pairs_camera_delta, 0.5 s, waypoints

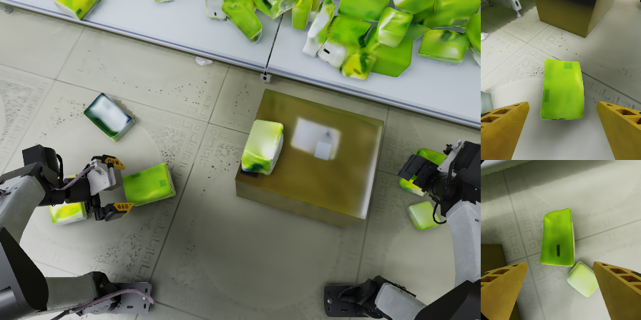R 464 46 810, 28 -10 95, 83 53 -18, 94. L -289 65 823, 73 -3 69, 31 90 -29, 93. Camera 891, 0 -32 -95

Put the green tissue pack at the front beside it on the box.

R: position x=+0 y=+0 z=+0 | L: position x=-1 y=+19 z=+55 rotation rx=-0.8 ry=+0.2 rz=+0.5 grip=+1
